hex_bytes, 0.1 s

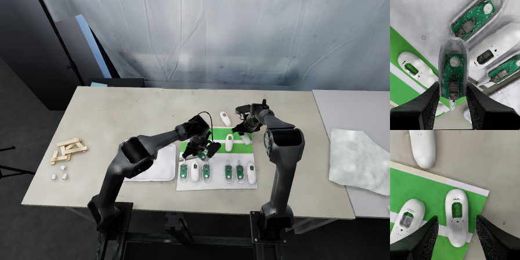R 233 890 577, -4 98 19, 96 -1 28, 52. L -5 866 461, -6 100 8, -69 2 -72, 37. Camera 931, -1 83 55, 100 1 0

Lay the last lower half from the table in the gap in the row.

8008008008008008007948C679B7F28438009BCB0B
